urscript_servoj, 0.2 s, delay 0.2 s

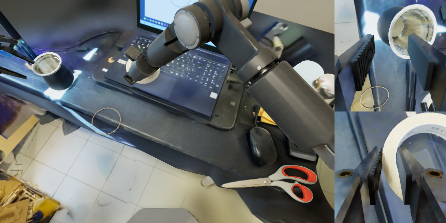R joints -39 99 50 -52 32 67 -14, 639 77 68, 35 41 -84, 76 -65 1, 17. L joints -126 -89 107 -98 -14 113 -88, 612 346 141, 28 -13 -95, 86 -41 31, 37. Camera 307 -27 546, 41 0 -91, 0 -100 0
servoj([-0.6744, 1.7360, 0.8801, -0.9092, 0.5552, 1.1644, -0.2358]) # right
rq_move(198) # right
servoj([-2.1924, -1.5614, 1.8658, -1.7026, -0.2507, 1.9712, -1.5358]) # left
rq_move(129) # left

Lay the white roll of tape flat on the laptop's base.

servoj([-0.6846, 1.7390, 0.8801, -0.8844, 0.5544, 1.1405, -0.2528]) # right
rq_move(255) # right
rq_move(125) # left
